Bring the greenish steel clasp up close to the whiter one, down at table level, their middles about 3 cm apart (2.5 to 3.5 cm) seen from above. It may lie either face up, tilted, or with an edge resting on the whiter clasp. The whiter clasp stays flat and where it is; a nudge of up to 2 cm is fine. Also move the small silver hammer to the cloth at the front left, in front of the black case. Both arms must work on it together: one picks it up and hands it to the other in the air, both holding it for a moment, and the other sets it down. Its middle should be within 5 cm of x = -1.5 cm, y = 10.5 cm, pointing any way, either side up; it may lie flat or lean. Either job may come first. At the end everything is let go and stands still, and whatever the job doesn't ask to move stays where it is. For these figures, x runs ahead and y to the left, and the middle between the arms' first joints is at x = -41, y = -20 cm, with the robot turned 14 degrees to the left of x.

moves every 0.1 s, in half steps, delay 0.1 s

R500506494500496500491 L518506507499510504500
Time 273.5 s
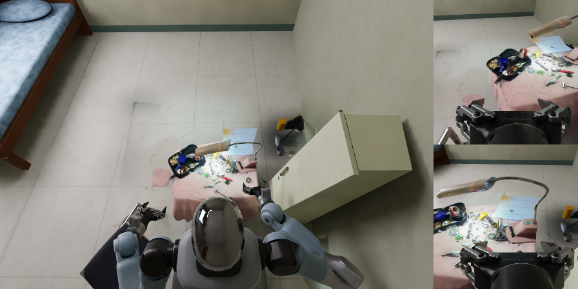C559 R546807381483561578598503519104e623763258 L416809349521560577597497475104e430769206

R497514489501494499492 L535512515499522507500
R500522483503492497486e533448510 L555516524497530508500e410488523
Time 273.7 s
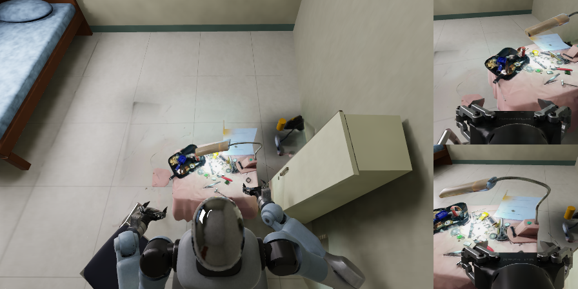C559 R545808381482560578598503521099e624761258 L418810350524561576596499471104e427768207

R494528477503488500490e537438511 L560522525494534511500e395486534
R497534475503486497485 L567524524494538511500
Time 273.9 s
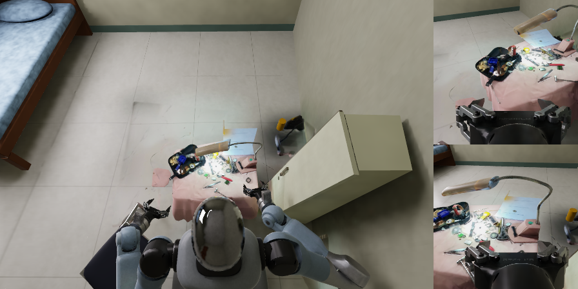C559 R545809379479558578597502524091e627757258 L424812353530563572592502460104e418768210

R497538472503486497490 L562524525497536511500
R497538469503484497486 L564522527497536511489
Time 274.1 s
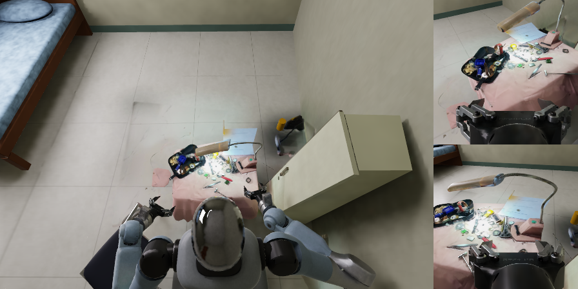C559 R544812377476557578596501529083e629751258 L430814355536566566585506448104e407767215

R497540466501484496490 L564522527496536513489e404496580
R497540469501484496486 L562522528496536513481e406492592
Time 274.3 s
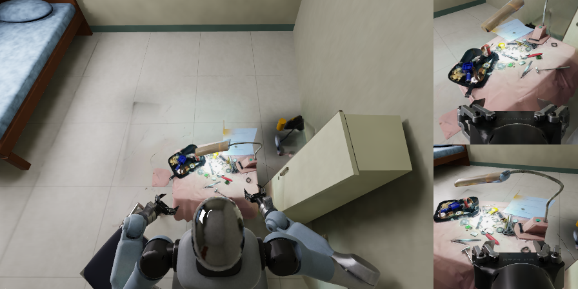C559 R544815374472556578594500535075e631747258 L437817358541568560577509437098e399767222

R497538472501486499490 L562522525494536511487
R500534475501488499486 L561522527494536511481
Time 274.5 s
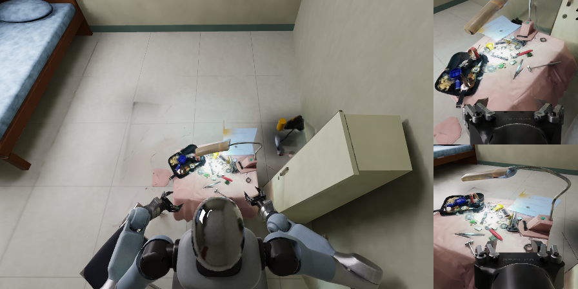C559 R543819371468555577592498540066e632744259 L444819360546571553568511427087e389767232

R498532473503488497490 L561522529497536511487
R498528476503488497486 L561522529497536511482
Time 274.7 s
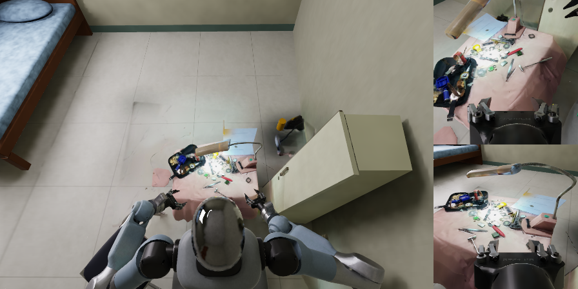C559 R543821369464554576590497544058e633742259 L450821362549574546557512419076e382767243

R498528479501490499490 L560522528496536513487e461500625
R500522483501492499486 L558520532497536514482e476504626
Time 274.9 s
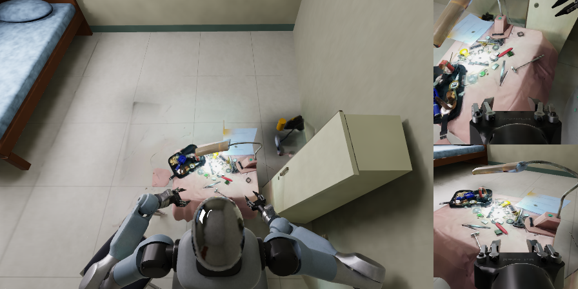C559 R542824367462554575588496548050e633741259 L457824365552577538545513412066e378767255

R500520483500492500490 L558520532497536514487
R499516487501494499486 L560520531497536511482
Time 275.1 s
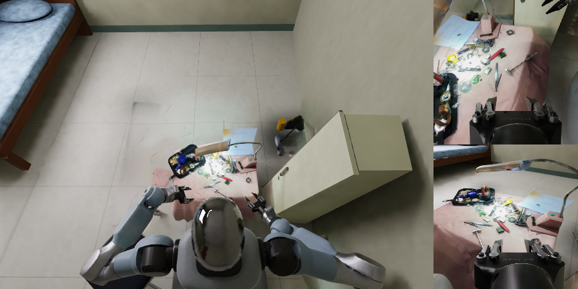C559 R542826365459553574586496550042e634741259 L463826367552580530532513406055e376768268

R501516490500496497490 L561518532497534511487
R499510493500498500494 L561522532496534513482
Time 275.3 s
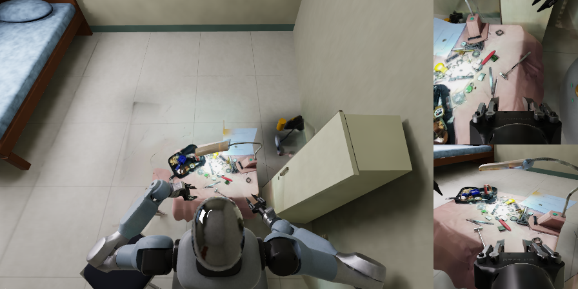C559 R542827364458553574585495552034e634740259 L469828370552583521519513403045e378770280

L562522531497536511487
L558526529497536511487
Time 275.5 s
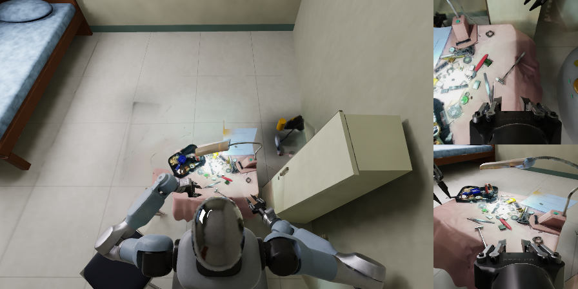C559 R542828364458553574585495552030e634740259 L475831372551585513506512401034e382773291

L555530527496534513492
L555534527496534513500
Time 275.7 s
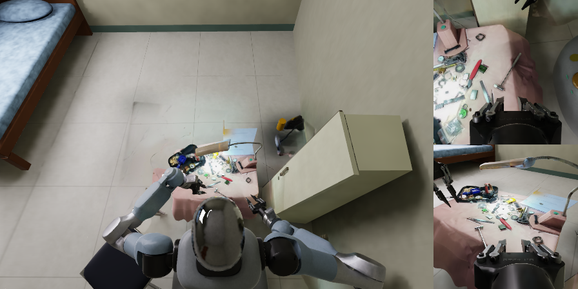C559 R542828364458553574585495552030e634740259 L481834374548587506492511401027e387774302

L554536525496536513500
L548542520496534513500e554482593
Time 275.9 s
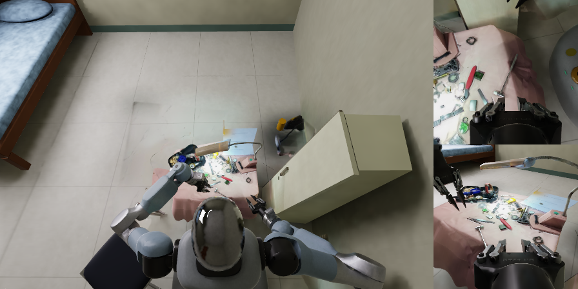C559 R542828364458553574585495552030e634740259 L487837376545589498478509403024e393775312

L542540517497530511500e546474582
L524530513499520510500
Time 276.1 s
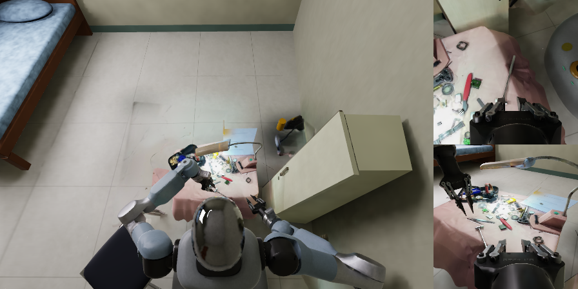C559 R542828364458553574585495552030e634740259 L493841378541591492466507406024e399773320

L520524508499516507500
L517526506499516507500
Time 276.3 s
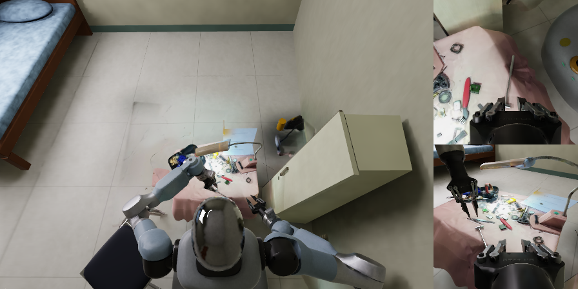C559 R542828364458553574585495552030e634740259 L495844379537592489460505409024e403772326

L518524504497514506500e521472544
L513518504499512504500e513466544
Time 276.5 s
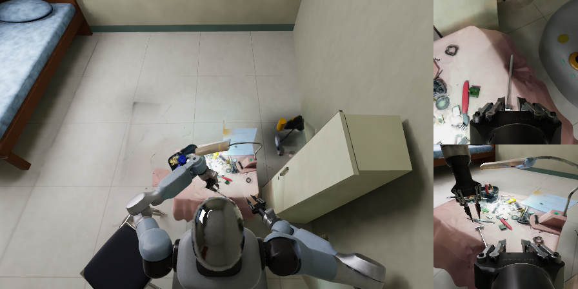C559 R542828364458553574585495552030e634740259 L498846379535592486454503411024e405771329

L500512508500508506500
L506510503499506504500
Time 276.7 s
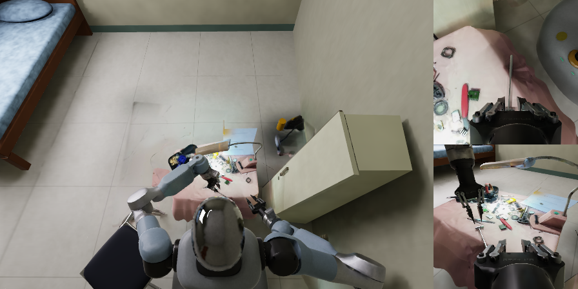C559 R542828364458553574585495552030e634740259 L499848379533593484451502413024e407768333

L507510501500506503500
L506510503500506503500e507476524
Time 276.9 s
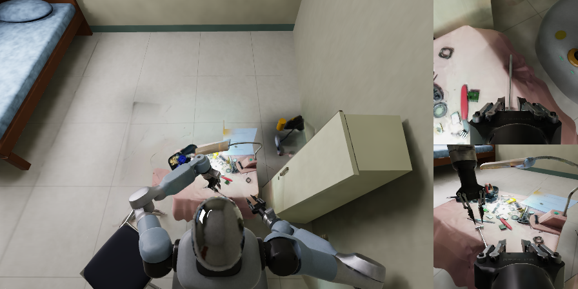C559 R542828364458553574585495552030e634740259 L499849379532593483449501414024e408767334

L506510503500506503500e506470528
L503510506500508503500
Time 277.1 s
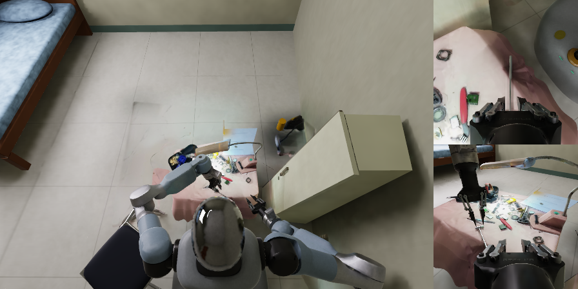C559 R542828364458553574585495552030e634740259 L500850379531593482448501415024e409766336

L504510501499506501500
L501506501
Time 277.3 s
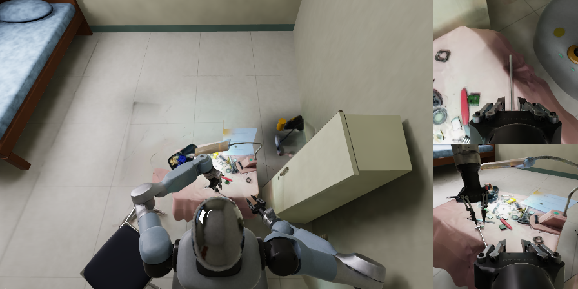C559 R542828364458553574585495552030e634740259 L501851379530594481445501416024e410764338

Le501488510
Le500488508
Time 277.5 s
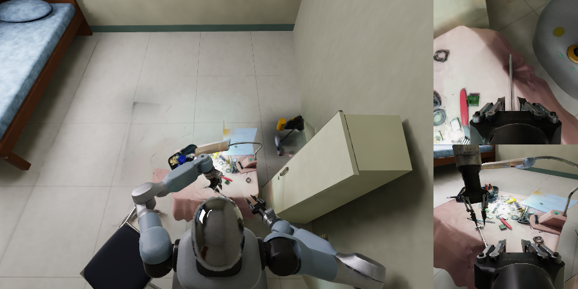C559 R542828364458553574585495552030e634740259 L501851379529594481445500417024e411764339

hold
hold
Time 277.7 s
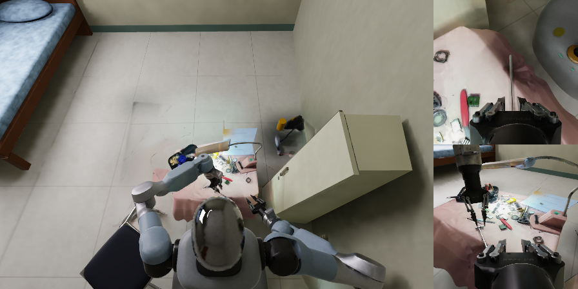C559 R542828364458553574585495552030e634740259 L501851379529594481445500417024e410763339

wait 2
L501504499
L501508496
L503512494500498500500
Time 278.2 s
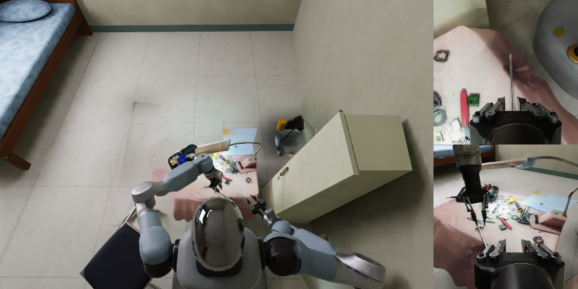C559 R542828364458553574585495552030e634740259 L501852380529594481445500417024e410763339

L501516493e499492504
L503516492499498501500e499488507
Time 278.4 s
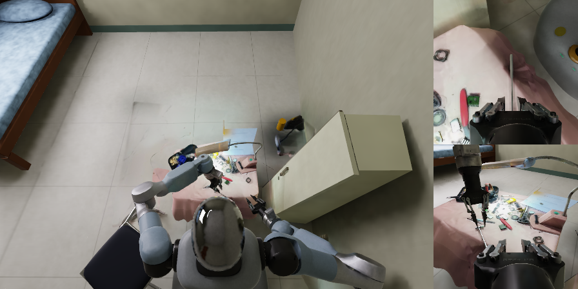C559 R542828364458553574585495552030e634740259 L502853379530594481445500416024e410763339

L499512496
L501506499
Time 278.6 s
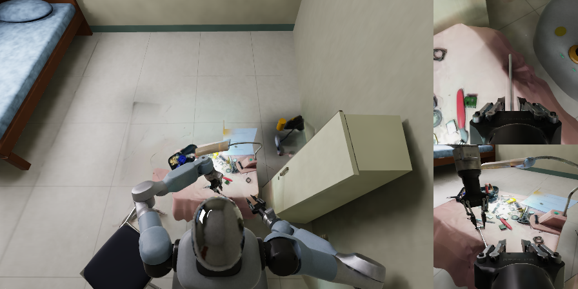C559 R542828364458553574585495552030e634740259 L501854378529594481446500416024e410762340

L503506497
L503510497500498500500
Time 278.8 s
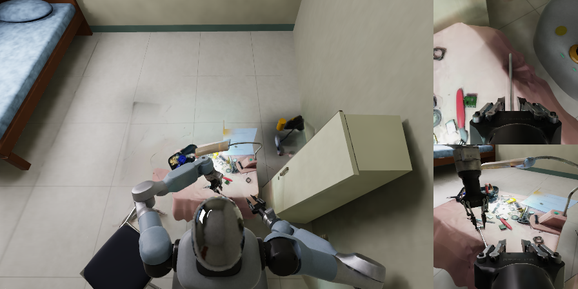C559 R542828364458553574585495552030e634740259 L501855379529594481446500416024e410762340

L503514494
L501516493e500494503
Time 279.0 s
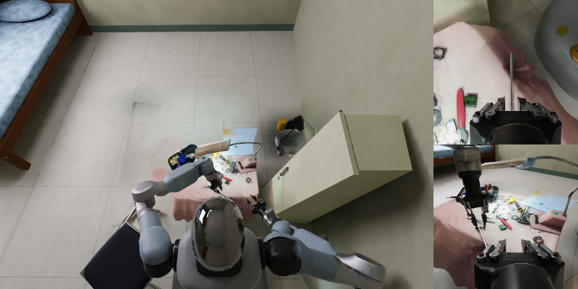C559 R542828364458553574585495552030e634740259 L502856379529594482447500415024e410762340

L501516496e500492506
L500514500
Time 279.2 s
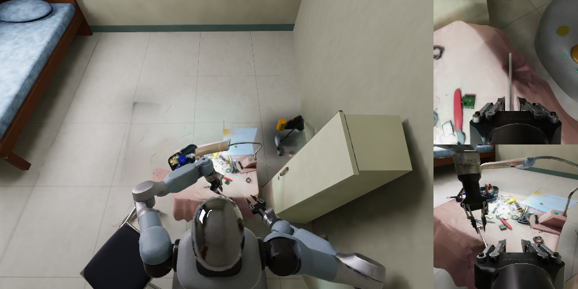C559 R542828364458553574585495552030e634740259 L502857378529594481447500415024e411762340

L501506501
L501506499
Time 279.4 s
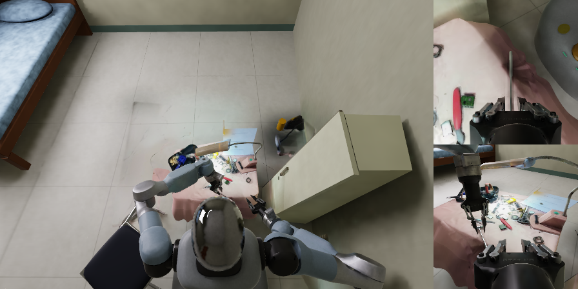C559 R542828364458553574585495552030e634740259 L501858378529594482447500415024e411762340

L503510497
L503514497
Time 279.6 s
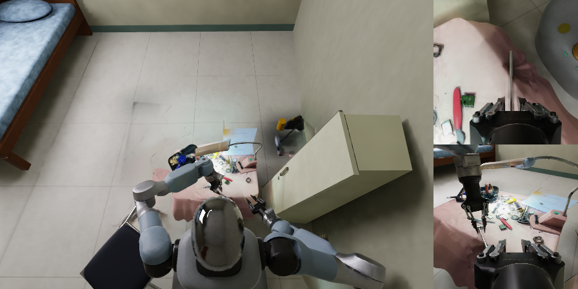C559 R542828364458553574585495552030e634740259 L501859379529594482447500415024e411762340

L501516496
L501516496
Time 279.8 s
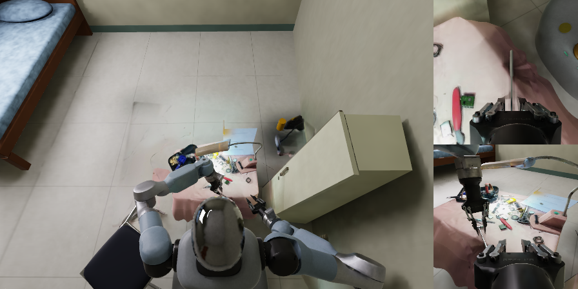C559 R542828364458553574585495552030e634740259 L502860379529594482447500415024e411762340

L500500500
L500500500
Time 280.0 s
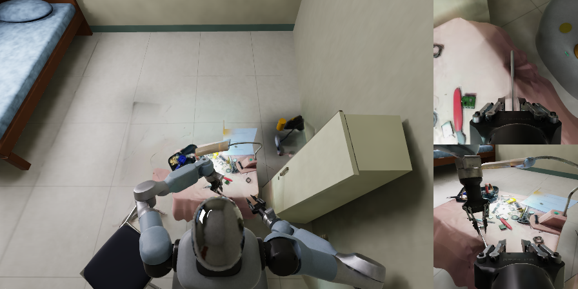C559 R542828364458553574585495552030e634740259 L502860379530594482447500415023e412762340

hold
hold
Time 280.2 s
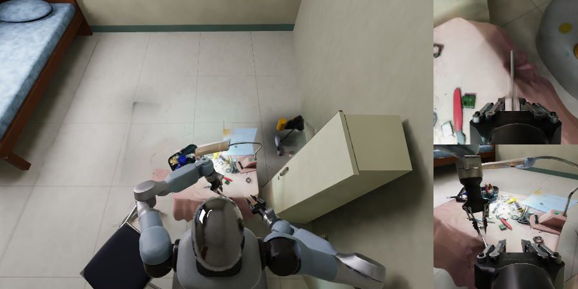C559 R542828364458553574585495552030e634740259 L502860379529594481447500415023e412762340

L500504500500500500476
L500506500500500500476
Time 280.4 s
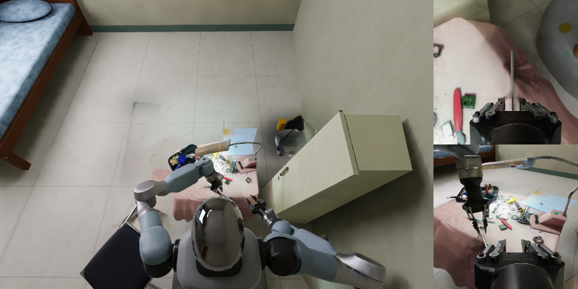C559 R542828364458553574585495552030e634740259 L502860379529594481447500415018e412762341

L500504497500500500487
L501504499500500500495
